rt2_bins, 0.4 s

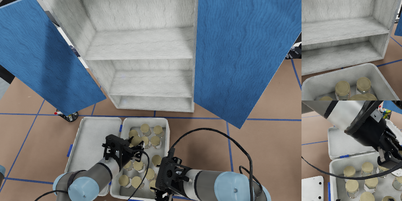R 241 -87 251, 14 70 -70, 98 -20 0, 72. L 385 17 198, 71 -27 -65, -35 -94 0, 47. Camera 149 -198 923, 51 20 -84, 10 -98 -18

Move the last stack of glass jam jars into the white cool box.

0 123 120 132 128 128 128 46 128 128 73 128 128 128 234
